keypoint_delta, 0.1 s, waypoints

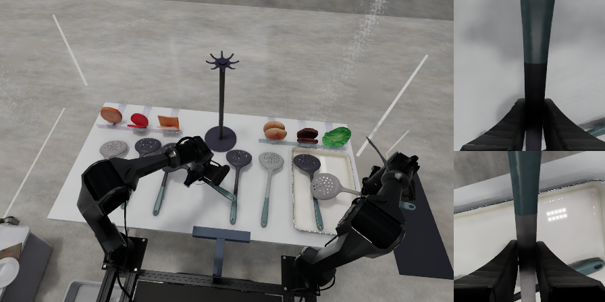R 493 773 327, 6 100 4, -32 6 -94, 14. L -78 803 406, -6 99 12, -55 7 -83, 14. Camera 913, 2 84 54, 100 -3 0

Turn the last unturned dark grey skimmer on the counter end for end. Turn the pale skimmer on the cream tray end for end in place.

R509517495468500499461496536 L500505486493495532490499496
